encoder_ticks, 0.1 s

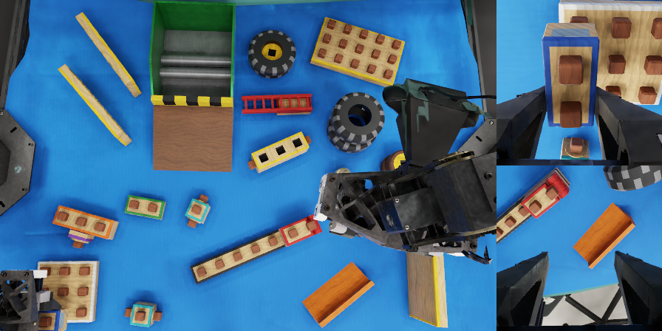R joints 16 -2 7 1 86 119, -100 -140 219, -2 0 -100, -23 -97 0, 45. L joints -54 -2 38 1 53 124, -241 291 69, -2 -4 -100, 100 2 -2, 31. Camera -134 11 681, 21 -2 -98, 1 -100 2
2234,2020,2125,2062,3022,3407,45,1436,2021,2477,2063,2645,3459,31

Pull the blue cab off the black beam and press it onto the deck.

2231,2016,2129,2057,3029,3409,46,1436,2026,2481,2062,2647,3459,18
